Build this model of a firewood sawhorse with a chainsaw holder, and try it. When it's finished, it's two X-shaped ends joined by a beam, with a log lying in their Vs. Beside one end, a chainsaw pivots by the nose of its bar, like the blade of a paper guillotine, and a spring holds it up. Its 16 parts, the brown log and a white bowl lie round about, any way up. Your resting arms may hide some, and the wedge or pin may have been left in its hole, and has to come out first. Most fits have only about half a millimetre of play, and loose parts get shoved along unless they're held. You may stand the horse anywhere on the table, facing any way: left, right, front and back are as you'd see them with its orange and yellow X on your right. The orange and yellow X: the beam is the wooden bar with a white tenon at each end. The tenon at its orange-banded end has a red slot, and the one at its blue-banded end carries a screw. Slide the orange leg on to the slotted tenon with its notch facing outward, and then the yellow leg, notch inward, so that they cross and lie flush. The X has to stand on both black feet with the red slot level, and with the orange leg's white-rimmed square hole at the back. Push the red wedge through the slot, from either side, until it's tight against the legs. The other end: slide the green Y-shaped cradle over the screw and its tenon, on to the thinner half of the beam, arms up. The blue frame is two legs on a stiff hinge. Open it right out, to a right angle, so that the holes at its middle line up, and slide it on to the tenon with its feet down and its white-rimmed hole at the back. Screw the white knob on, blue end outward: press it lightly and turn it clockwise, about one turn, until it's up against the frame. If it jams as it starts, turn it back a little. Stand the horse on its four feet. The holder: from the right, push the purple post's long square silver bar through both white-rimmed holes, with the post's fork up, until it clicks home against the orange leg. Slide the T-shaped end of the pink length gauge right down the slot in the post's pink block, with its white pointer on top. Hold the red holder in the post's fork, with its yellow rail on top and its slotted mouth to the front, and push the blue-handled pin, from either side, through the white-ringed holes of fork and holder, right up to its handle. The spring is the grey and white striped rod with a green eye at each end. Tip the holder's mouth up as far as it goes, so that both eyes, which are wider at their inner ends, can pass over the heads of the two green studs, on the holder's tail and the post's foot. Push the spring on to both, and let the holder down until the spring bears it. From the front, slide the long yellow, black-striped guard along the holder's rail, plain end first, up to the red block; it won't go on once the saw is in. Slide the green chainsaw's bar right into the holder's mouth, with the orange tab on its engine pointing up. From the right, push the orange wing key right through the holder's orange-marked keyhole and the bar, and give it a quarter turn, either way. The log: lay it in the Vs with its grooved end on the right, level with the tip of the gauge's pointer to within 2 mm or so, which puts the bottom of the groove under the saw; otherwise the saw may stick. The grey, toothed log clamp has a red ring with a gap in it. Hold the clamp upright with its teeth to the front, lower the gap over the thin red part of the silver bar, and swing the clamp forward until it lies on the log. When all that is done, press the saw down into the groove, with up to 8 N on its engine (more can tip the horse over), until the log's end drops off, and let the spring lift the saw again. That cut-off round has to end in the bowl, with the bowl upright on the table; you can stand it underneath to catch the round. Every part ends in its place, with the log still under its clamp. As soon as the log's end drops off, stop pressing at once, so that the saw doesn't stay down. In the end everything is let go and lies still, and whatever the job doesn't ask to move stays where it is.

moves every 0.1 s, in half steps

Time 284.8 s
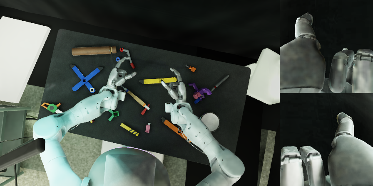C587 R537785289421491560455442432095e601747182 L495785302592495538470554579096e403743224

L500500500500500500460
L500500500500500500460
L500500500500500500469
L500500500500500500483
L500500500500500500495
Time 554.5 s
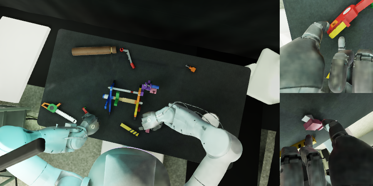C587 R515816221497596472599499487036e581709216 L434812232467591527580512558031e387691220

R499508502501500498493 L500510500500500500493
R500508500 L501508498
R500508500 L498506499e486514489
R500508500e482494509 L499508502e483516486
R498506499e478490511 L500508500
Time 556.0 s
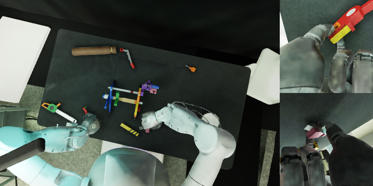C587 R515821221497596473599499486019e575708219 L434817232467591527580512558013e384698219

R500500500500500500485 L498500499499500502491
R500500500500500500485 L498500499499500502491
hold
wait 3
R499464504496508505490
R499430507492516509490
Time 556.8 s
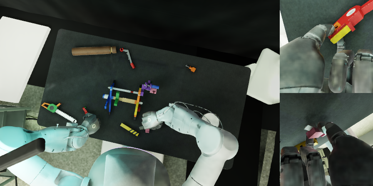C587 R515815221494596471598501482019e577706218 L433817232467591526580512558013e384697219

R498442512492524514490
R497464513490530515490
R497472513487530516490
R497474513487530516490
R497476513489530517490
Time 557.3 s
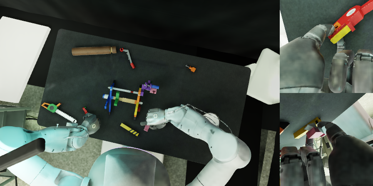C587 R514805225471590466589511455019e588704211 L433817232467591526580512558013e384697219

R497474513489530517490
R497474513490530515490
R497474513490530515490
R497476513487530516490
R499476514486530514490
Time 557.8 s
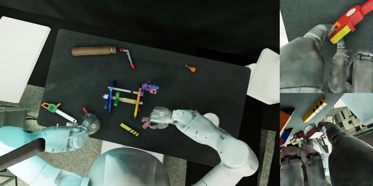C587 R513798229449580468570517430019e597707204 L433817232467591526580512558013e384697219

R502476514486530514490
R502478514486530514490e535522459
R503478515484530513490e535524459
R506478515483530512490
R506480515483528512490
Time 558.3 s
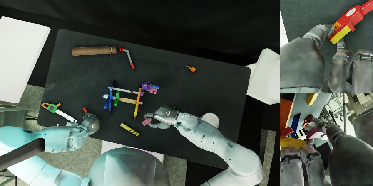C587 R514792233431568474545512412019e604711195 L433817232467591526580512558013e384697219

R506482515481528511490
R507482516480528509490
R510482516478526511490e523516462
R512484517477526510490e521518461
R513486516477526510490
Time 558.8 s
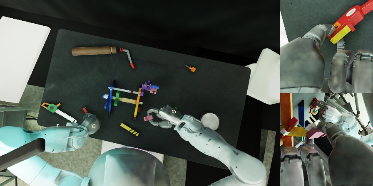C587 R516788237420557480523497403019e609713187 L433817232467591526580513558013e384697219

R513484516477524510490
R515486517475524508490
R516486518475522506490
R517488517474522507490
R516490518474522507490
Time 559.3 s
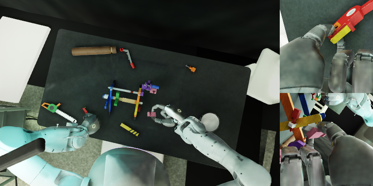C587 R520784242412545487500472404019e612713180 L433817232467591526580513558013e384697219

R516490518474520507490
R516490518474520507490
R516492515473522509490
R513492516474522510490e506506479
R512494517474520510490
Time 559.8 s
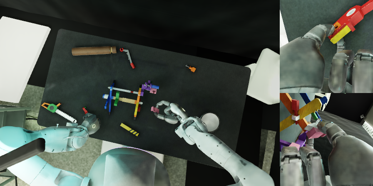C587 R524781246406535495485447416019e614713176 L433817232467591526580513558013e384697219

R510496516473522512490
R509496518474522510490
R507498516474520510490
R505498517474522513490
R505500517476522514490
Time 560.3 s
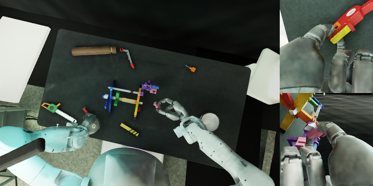C587 R526781251403525506477428435019e614713175 L433817232467591526580513558013e384697219

R503502515477522512490
R499504517477522512490
R496504515476522514490
R496506515477522515490
R493506515479522517490
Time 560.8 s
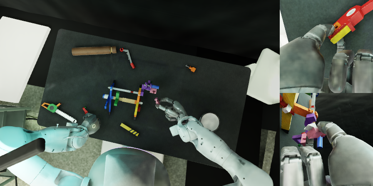C587 R526781255404514525477411461019e613715177 L433817232467591526580513558013e384697219

R492508517479522517490
R492508517480522515490
R495504509488512508490
R495504506489510507490
R492508509486516512490
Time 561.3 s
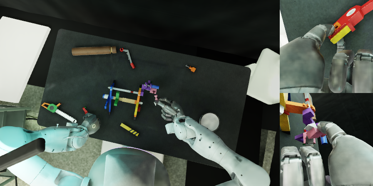C587 R524783259408508537482404477019e612718180 L433817232467591526580513558013e384697219

R492506509487514510490
R494506508488514508490
R494506508490514510490
R494506508490512510490
R494504508491510508490
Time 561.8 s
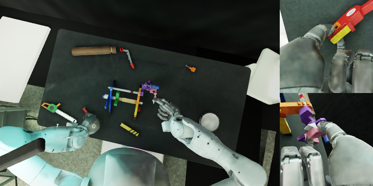C587 R522784261413504550490401491019e611721182 L433817232467591526580513558013e384697219

R495504506492508507490
R496504505491508505490
R496504505492508504490
R495504506493508505490
R495504506492508507490
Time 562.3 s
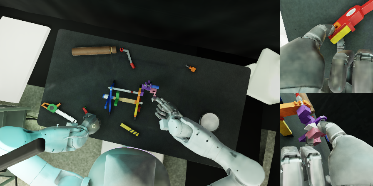C587 R521785263417503556496400499019e610723184 L433817232467591526580513558013e384697219

R497502503493508505490
R499502504496508505490
R496504505493508505490
R495504506492508507490
R495504506492508507490
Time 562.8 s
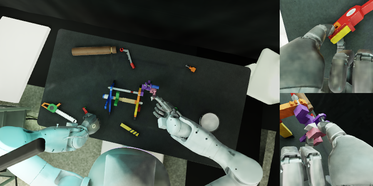C587 R521786265422502562501400505019e609724185 L433817232467591526580513558013e384697219

R496504505493508505490
R496502505495506503490
hold
hold
hold
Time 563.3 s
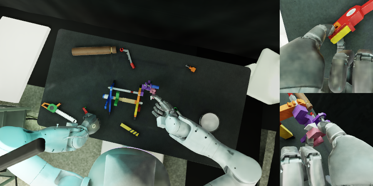C587 R520786265424503565504400508019e608725186 L433817232467591526580513558013e384697219

hold
R500504500
R501506498497500500490
R501508498
R503508500498498499490
R500504500
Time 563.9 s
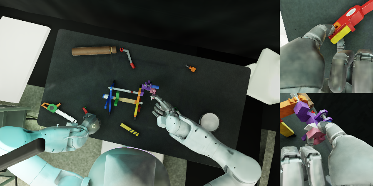C587 R520788265424504565503401510019e608725186 L433817232467591526580513558013e384697219

hold
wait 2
R500504500
R498506499
R500508497
R501508498
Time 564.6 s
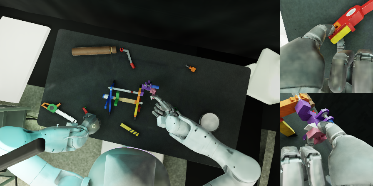C587 R520789265424504564503401510019e608726186 L433817232467591526580513558013e384697219

R500508500
R500508500
R500506500
R498506499
R498508499
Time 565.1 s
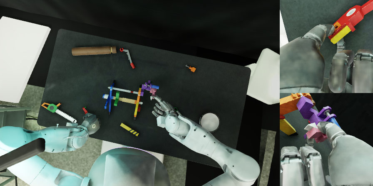C587 R520791265424504564503401510019e607727187 L433817232467591526580513558013e384697219

R500508500
R500508500
R500508500
R500508500
R500508500
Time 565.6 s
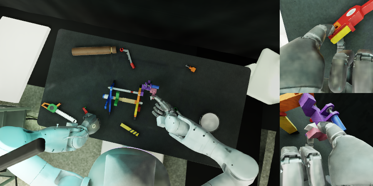C587 R520794265424504564503401510019e607728187 L433817232467591526580513558013e384697219

R501506498
R501504498
hold
hold
R500500500
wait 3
R500500500500500500516 L500488500
R500500500500500500516 L500476500
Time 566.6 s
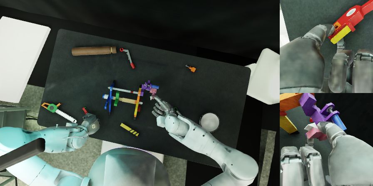C587 R520794265424504564503401509023e607728187 L433815231467591526580513558013e384696218

R500500500500500500512 L502474501
L502482501
R508500496 L499492502
R518498494
R522496495
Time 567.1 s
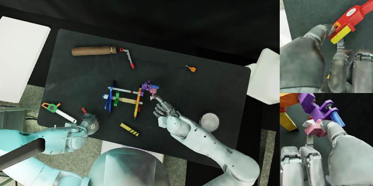C587 R523794264424504564503401510028e608727185 L433812232467590526580513558013e384693216

R521496493
R515486494
R511476496
R510474498
R510474498
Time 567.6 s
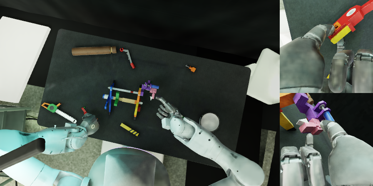C587 R526789263424504564503401510028e610724181 L433812232467591526580513558013e384693216

R507482501
R504482501
R500474500
R500470500
R500472500
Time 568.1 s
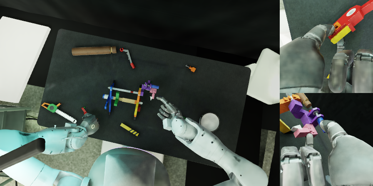C587 R527783263423504564503401510028e612721179 L433812232467591526580513558013e384693216

R502474501
R502476501
R500478500
R500486500
R500488500
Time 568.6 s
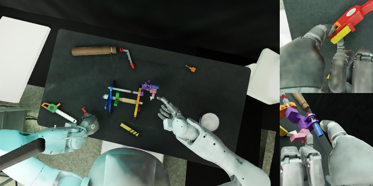C587 R527778263423504564503401510028e613720178 L433812232467591526580513558013e384693216

R500484500
R502484501
R500486500
R500486500
R500486500
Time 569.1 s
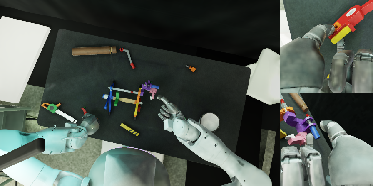C587 R527774263423504564503401510028e613718177 L433812232467591526580513558013e384693216

R500488500
R500490500
R500492500
R502492501
R502490501
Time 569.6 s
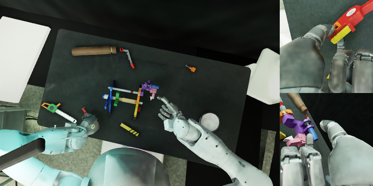C587 R527772263423504564503401510028e613718176 L433812232467591526580513558013e384693216

R500490500
R500492500
R500492500
R500492500
R500492500
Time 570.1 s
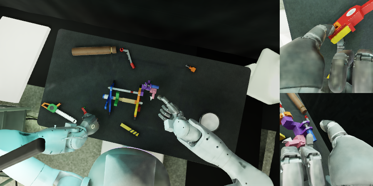C587 R527770263424504564503401510028e614717176 L433812232467591526580513558013e384693216

R500492500
R500490500
R500494500
hold
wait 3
R502496514506498502500e499502504
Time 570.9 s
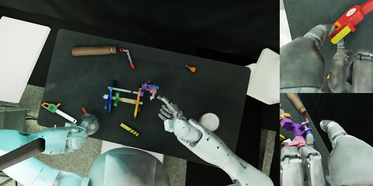C587 R527768263423503564504400509028e613717176 L433812232467591526580513558013e384693216

R505490548519492502500e493506518
R506486576532480498500e488510534
R503490579538472494500e482514542
R500500564535466492500e480514541
R499510543527468488500e482514535
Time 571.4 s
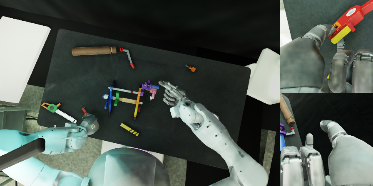C587 R528766281410490543501402479028e610720184 L433812232467591526580513558013e384693216

R501512521515480491500e488508521
R499506507504492495500e495502509
hold
hold
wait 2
R497518500505494497500e495506509
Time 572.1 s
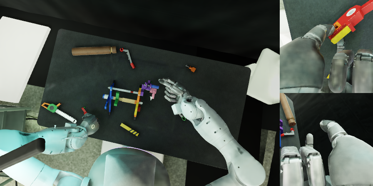C587 R528768283408492537499403476028e609721186 L433812232467591526580513558013e384693216

R490558500512478489500e483516527
R486588492515466484500e474522538
R487572487511472486500e478518531
R493530492504490495500e491508511
hold
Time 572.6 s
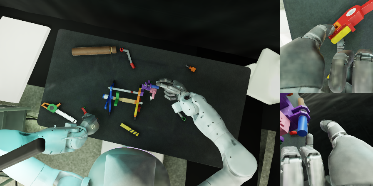C587 R526783281402498518495406466028e604724193 L433812232467591526580513558013e384693217

hold
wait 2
L498502512502502501491e503498503
L491502544501506506491e514492514
L484498587502510510491e530480527
L488488626506514512491e545474536
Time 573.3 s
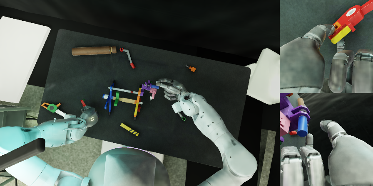C587 R526783281402498518496406466028e604725193 L431812246464588530583516554013e389690220

L503470656507518513491e559468542
L528446676508520512491e569466542
L558422680509520508491e576466540
L588404668509520502491e579466535
L612392649510522498491e581470529
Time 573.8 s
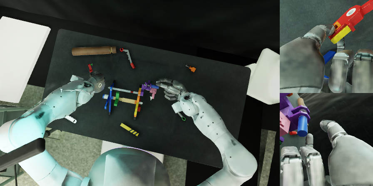C587 R526783281402498518496406466028e604725193 L446792292465583543590518539013e407681231

L621390618508524496491e575474522
L615400584507522495491e564480516
L591422555505516494491e549486509
L556454527503510497491e529492505
L521484509e512498502
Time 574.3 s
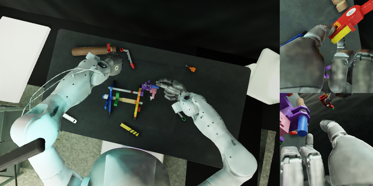C587 R526783281402498518496406466028e604725193 L469772309475582552596513526013e421677234

L503498503
hold
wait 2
L565504460488512496491e522498505
L697508360463542488491e572494512
L765506272446564485491e609494511
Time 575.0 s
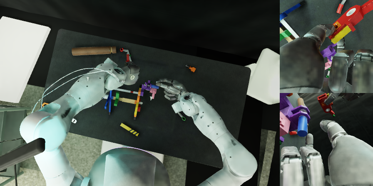C587 R526783281402498518496406466028e604725193 L497773288490592538600509503013e429676235

L646504356468538492491e566498504
L573502410481522498491e538500500
L544500443488514498491e523500500
L514500483
hold
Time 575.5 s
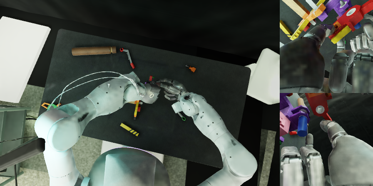C587 R526783281402498518496406466028e604725193 L514773269498596526599506485013e439676236

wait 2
R500502497
R497506495500498500500
R497508495
R497506495
R497506495501498498500
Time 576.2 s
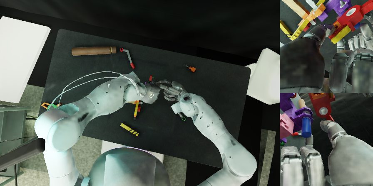C587 R525784280402498517496406466028e604725193 L514773269498596526599506485013e439676236

R497506495
R497504495
R497506495
R498506496
R498506496500498500495
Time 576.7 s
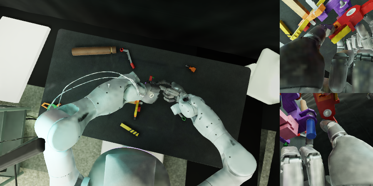C587 R525785278401498516496406465028e604725193 L514773269498596526599506485013e439676236

R498506496500498500495
R497506495
R497504495
R498504496
R500504497500500500476
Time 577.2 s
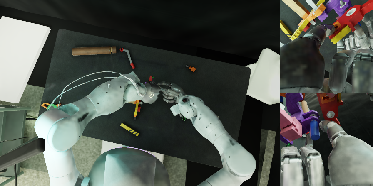C587 R524786277401498516497406465020e604726193 L514773269498596526599506485013e439676236

R500502500500500500476
R500500500500500500490
R500500500500500500490
R500500500500500500490
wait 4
R503500500
R506500499
R507500498
R508500499
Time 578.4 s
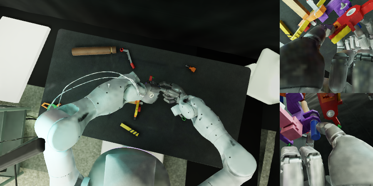C587 R525786277401497516497406466014e604726192 L514773269498596526599506485013e439676236

R508502499
R508502499
R508500499
R508500499
R506500499
